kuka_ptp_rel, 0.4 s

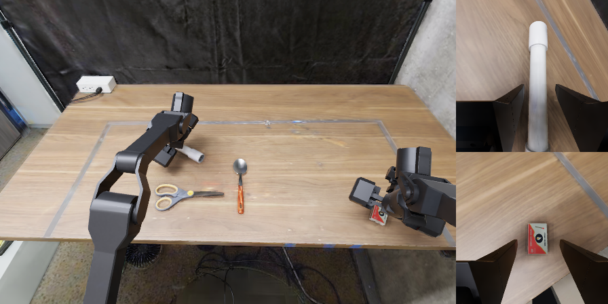R joints -14 95 55 -21 9 15, 364 -372 55, 42 -28 -86, -53 -85 1, 57. L joints -9 147 127 -36 -23 -66, 624 221 39, 57 30 -76, 78 -50 38, 43. Camera 23 19 632, 68 2 -73, 2 -100 -2

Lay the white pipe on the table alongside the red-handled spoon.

R: GRIP(57.7)
L: PTP_REL {A1 0.18, A2 3.43, A3 3.06, A4 0.62, A5 -0.01, A6 0.27}
L: GRIP(44.1)
